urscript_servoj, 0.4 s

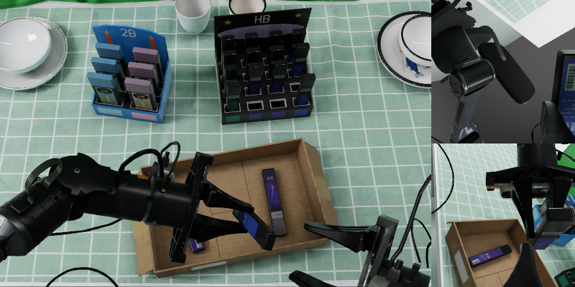R joints 35 27 -31 45 38 -80, 107 -105 283, 44 84 -32, 83 -24 50, 56. L joints -34 78 -46 -80 53 -41, 168 -25 221, -6 -92 -38, 83 -26 49, 22. Camera 4 -2 851, 39 2 -92, 1 -100 -1
servoj([0.6026, 0.4717, -0.5457, 0.7794, 0.6695, -1.4004]) # right
rq_move(111) # right
servoj([-0.5883, 1.3574, -0.8106, -1.3923, 0.9226, -0.7085]) # left
rq_move(198) # left

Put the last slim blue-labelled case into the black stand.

servoj([0.9937, 0.6024, -0.5519, 0.2497, 0.3650, -0.8323]) # right
rq_move(155) # right
rq_move(255) # left
